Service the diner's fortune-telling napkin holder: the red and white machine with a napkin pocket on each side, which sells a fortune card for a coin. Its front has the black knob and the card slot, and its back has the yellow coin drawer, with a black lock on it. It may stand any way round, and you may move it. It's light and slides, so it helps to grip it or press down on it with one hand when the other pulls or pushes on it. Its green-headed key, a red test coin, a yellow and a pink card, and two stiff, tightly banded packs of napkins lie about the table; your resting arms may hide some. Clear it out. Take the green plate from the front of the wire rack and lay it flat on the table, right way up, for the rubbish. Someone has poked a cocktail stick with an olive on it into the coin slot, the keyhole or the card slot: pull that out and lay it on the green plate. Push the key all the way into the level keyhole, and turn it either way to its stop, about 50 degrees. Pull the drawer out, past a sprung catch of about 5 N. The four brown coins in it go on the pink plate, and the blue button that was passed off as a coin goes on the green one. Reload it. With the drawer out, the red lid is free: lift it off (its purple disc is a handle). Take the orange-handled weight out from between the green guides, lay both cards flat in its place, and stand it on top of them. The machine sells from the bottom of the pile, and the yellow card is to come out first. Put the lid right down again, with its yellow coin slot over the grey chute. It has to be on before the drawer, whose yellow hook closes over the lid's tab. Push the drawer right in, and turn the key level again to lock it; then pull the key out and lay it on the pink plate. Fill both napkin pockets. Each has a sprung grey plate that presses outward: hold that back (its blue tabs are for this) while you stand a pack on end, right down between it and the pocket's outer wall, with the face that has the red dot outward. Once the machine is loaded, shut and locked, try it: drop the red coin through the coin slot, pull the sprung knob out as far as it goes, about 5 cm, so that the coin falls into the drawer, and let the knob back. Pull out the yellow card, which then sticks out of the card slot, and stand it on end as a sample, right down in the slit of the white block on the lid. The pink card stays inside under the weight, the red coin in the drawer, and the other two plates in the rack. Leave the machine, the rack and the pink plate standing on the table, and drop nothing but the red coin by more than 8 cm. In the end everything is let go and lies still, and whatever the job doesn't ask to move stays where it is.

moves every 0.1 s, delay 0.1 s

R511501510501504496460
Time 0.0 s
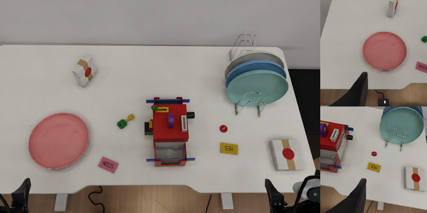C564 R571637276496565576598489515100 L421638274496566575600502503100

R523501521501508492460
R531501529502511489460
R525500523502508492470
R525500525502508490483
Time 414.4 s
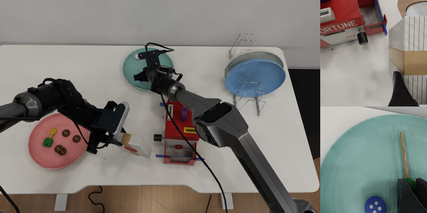C564 R494711395484572568597499524014 L479671309551585486471501404028

R501501506
R500498506
R500497506
R501498506
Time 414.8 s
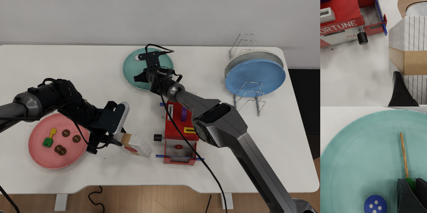C564 R494712395485572567597498524014 L479671309551585486471501404028

R501497506
R500498505
R499499503
R498499502
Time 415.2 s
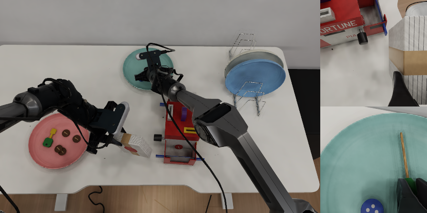C564 R494712396484572568597499523014 L479671309551585486471501404028

R498499500
hold
hold
hold
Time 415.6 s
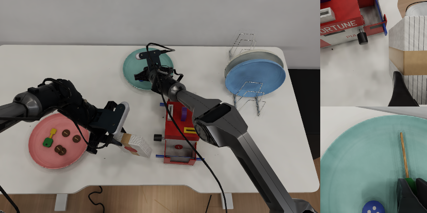C564 R494712396484571568597499524014 L479671309551585486471501404028

hold
R500500500500500500521
R500500500500500500521
R500500500500500500515
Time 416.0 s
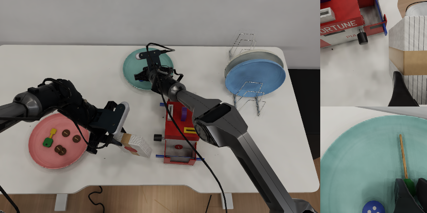C564 R494712396484571568597499524032 L479671309551585486471501404028

hold
hold
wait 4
R503487485
R505474471499499499500
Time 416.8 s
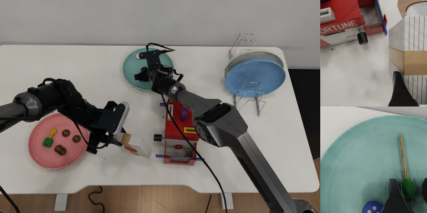C564 R494712396484571568597499524034 L479671309551585486471501404028

R506460461500495496500
R503448460502491493500
R502444458502486490500
R504445457502484487500
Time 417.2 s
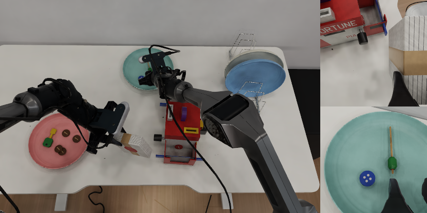C564 R499700384485573567596494529034 L479671309551585486471501404028

R507446456502482485500
R508447455501482483500
R509448455501482483500
R510449454500482483500
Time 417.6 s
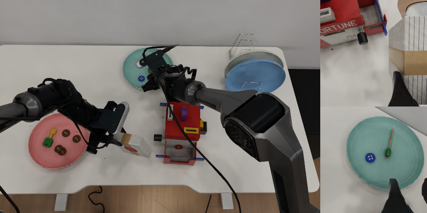C564 R501682370482574564586479547034 L479671309551585486471501404028

R513451454500483482500
R513452454500483482500
R513457455500483482500
R512461456499482482500
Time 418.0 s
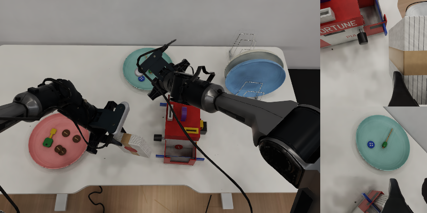C564 R506663354484577562567462564034 L479671309551585486471501404028

R511468459499482483500
R511474461499482483500
R510483464499482483500
R510490466499481484500
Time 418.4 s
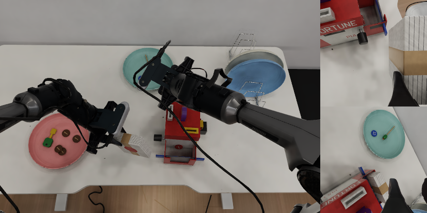C564 R509653344486579560547452574034 L479671309551585486471501404028

R509496469498481484500
R509500471498481484500
R508502472498481484500
R508502472499480484500
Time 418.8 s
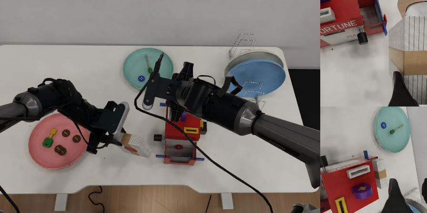C564 R513651335487581557521446582034 L479671309551585486471501404028

R508502472499480485500
R508502472499480485500
R509502472498481485500
R509502473498481484500
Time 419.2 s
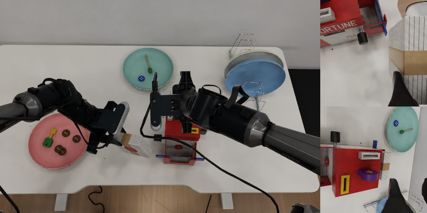C564 R516651327488583554493445583034 L479671309551585486471501404028

R508504473498481484500
R508506474498480485500
R508510476498480485500
R507512477498480485500
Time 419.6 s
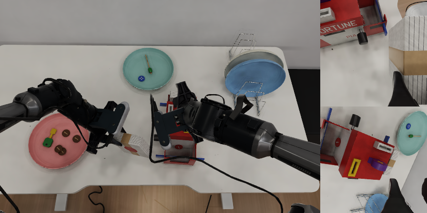C564 R519652319491586551463450578034 L479671309551585486471501404028

R506515478498480485500
R506517480498480485500
R505521482499480485500
R504523485499479485500
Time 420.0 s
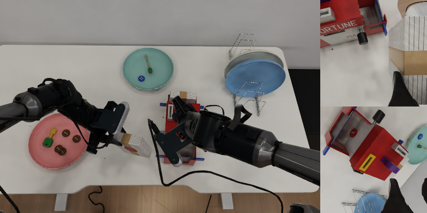C564 R521656314493588548442457570034 L479671309551585486471501404028

R503527487499479485500
R501531489498478486500
R499536490498478485500
R498538491498477486500
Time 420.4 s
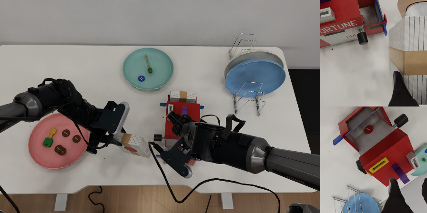C564 R522665311496589545420470552034 L479671309551585486471501404028

R498540492498477486500
R499541492498477486500
R499529494499484490500
R499526494499486490500
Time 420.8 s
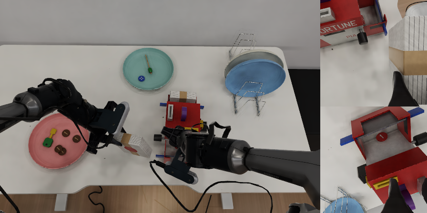C564 R522677310498590543408482533034 L479671309551585486471501404028

R500525494499487491500
R501527494498486490500
R501520495498490493500
R501517495499491494500
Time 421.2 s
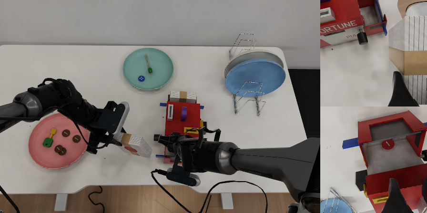C564 R522682309499590543403488523034 L479671309551585486471501404028

R501516495499492494500
R502516494499492494500
R502515495499493494500
R502514495499494494500
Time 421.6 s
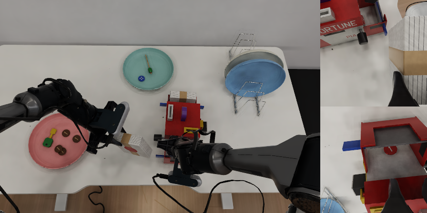C564 R522686309500590543401493515034 L479671309551585486471501404028

R502513495499494495500
R502513495498494495500
R502511495499495496500
R503509495499497496500
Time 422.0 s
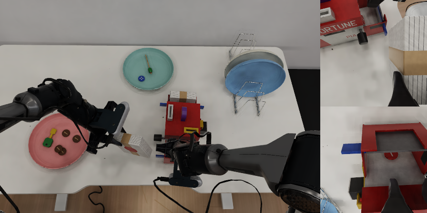C564 R521689309500591542401495509034 L479671309551585486471501404028

R503506496499498497500
R503505496499499497500
R503504496
R503505496
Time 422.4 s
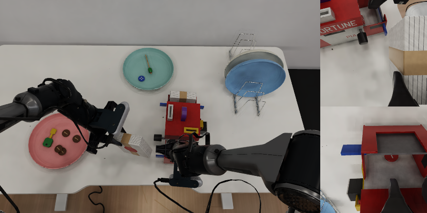C564 R521690308500591542400497507034 L479671309551585486471501404028

R503504497
R503502498
R503501499
R503500499
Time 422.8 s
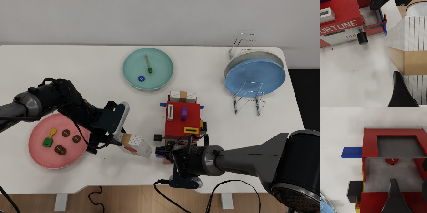C564 R521691308501591541400498507034 L479671309551585486471501404028

R502500499
hold
hold
hold
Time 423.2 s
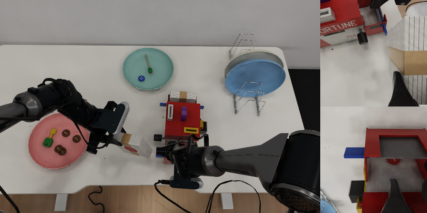C564 R522691308502591541400499507034 L479671309551585486471501404028

R500503502
R501505503
R501508504
R500508505
R499508506
R499506505
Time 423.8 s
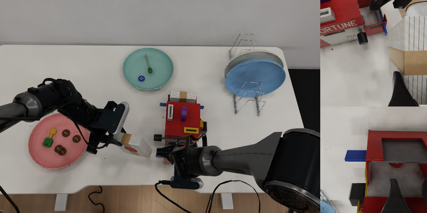C564 R522693308503591541400500506034 L479671309551585486471501404028

R499506505500501502500
R499507505
R499508505
R499509505
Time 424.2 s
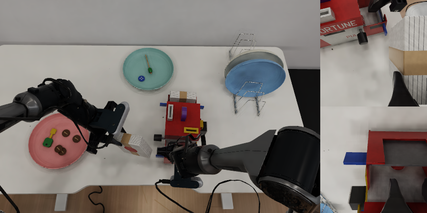C564 R523695309503591541400500507034 L479671309551585486471501404028

R499508505
R499508506
R499508506
R498508505
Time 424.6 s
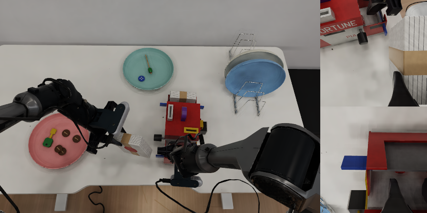C564 R523698310503591541400500507034 L479671309551585486471501404028

R497507505
R497507506
R497506506
R496506507
